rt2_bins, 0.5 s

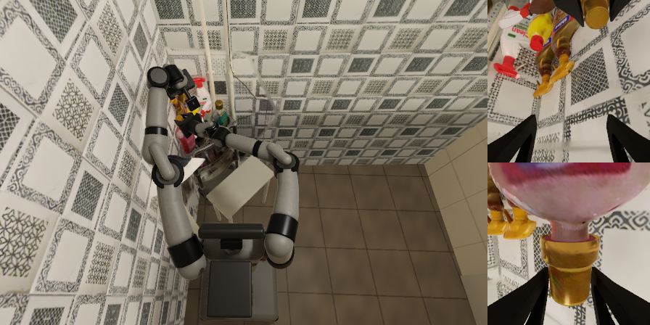R 530 251 340, 61 75 -26, -78 63 -1, 36. L 552 228 490, 40 30 -86, -63 78 -2, 59. Camera -158 -35 1229, 47 0 -88, 0 -100 0

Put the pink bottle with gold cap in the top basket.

0 142 142 125 128 128 144 255 128 128 128 128 128 128 85
